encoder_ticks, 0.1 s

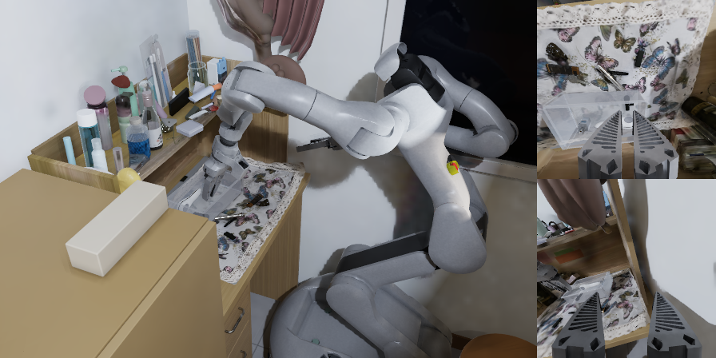R joints -127 18 9 -164 14 -24 15, 327 -264 174, 91 0 -41, -12 -96 -27, 118. L joints -67 17 138 -98 15 -14 -43, 565 69 109, 34 3 -94, 13 99 8, 24. Camera -124 1236 1090, 31 -77 -56, -93 -37 0
607,2254,2154,183,2208,1771,2214,118,1291,2245,3622,931,2215,1886,1557,24

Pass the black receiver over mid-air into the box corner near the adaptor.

607,2254,2154,183,2208,1771,2214,118,1282,2273,3622,912,2223,1849,1558,26
